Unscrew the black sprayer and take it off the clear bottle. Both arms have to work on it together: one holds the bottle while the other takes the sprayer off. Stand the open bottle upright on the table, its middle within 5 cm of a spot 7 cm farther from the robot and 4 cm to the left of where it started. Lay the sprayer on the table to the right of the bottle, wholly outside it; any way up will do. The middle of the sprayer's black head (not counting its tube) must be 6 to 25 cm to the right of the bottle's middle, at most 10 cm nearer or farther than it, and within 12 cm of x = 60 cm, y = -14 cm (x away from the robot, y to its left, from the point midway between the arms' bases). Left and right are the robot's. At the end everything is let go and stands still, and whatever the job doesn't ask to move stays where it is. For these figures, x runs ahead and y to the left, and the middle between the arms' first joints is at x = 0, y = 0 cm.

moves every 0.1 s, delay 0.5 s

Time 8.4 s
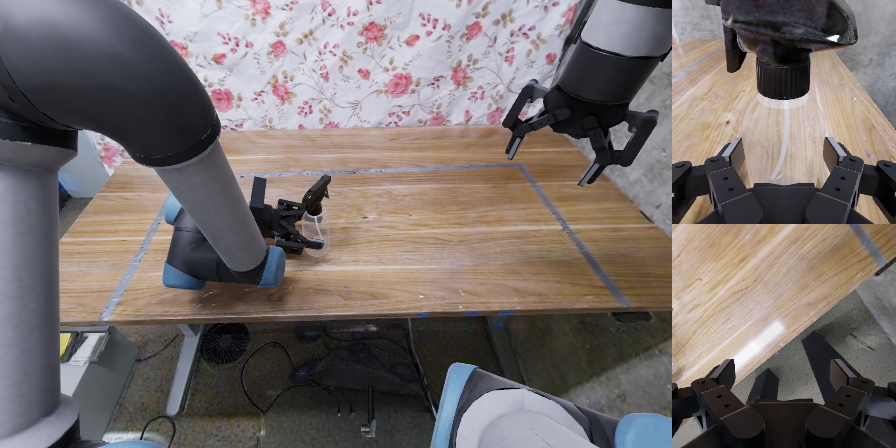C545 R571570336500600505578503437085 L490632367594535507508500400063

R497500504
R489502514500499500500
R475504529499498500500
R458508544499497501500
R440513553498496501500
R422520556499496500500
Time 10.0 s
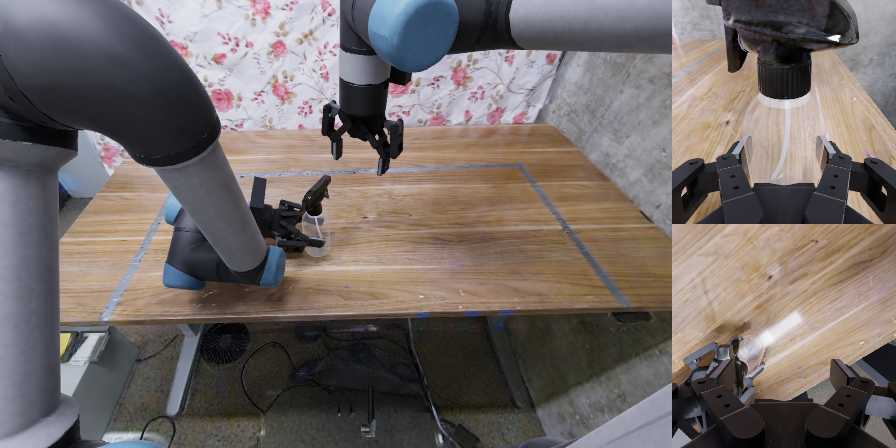C545 R500593367500600500584500446085 L490632367594535507508500400056

hold
hold
hold
R499514501
R500541501500501500500
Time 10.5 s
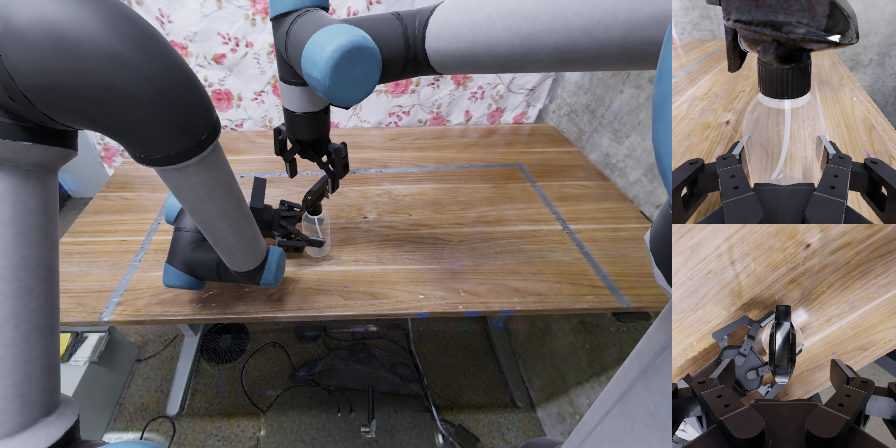C545 R487598366500600500585500447085 L490632367594535507508500400056

R501551499500502500500
R501534498
R501511499
hold
hold
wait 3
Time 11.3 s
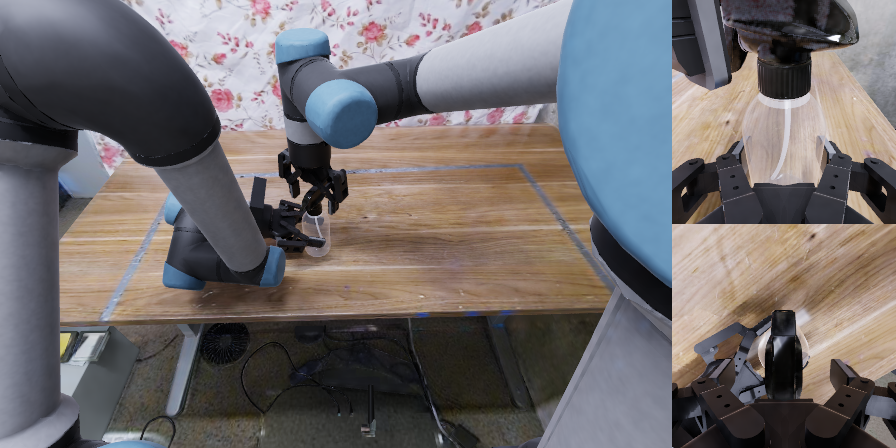C545 R487612366499600501584501445085 L490632367594535507508500400056

R500500499499500499460
R500500499499500499460
R500500500500500500460
R500499500500500500460
R500499500500500500460
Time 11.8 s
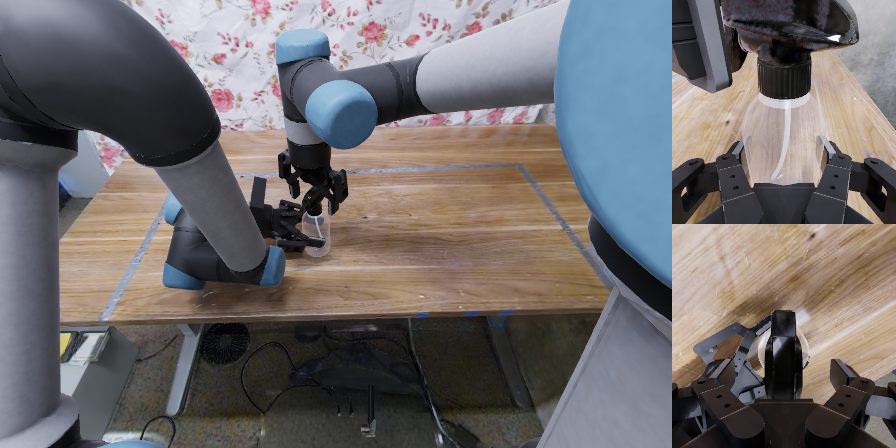C545 R487612366499600500584501445085 L490632367594535507508500400056

R499498500500500500460
R499498500501500500470
R499498500500500500470
R499498500500479501470
R499498500500458501490
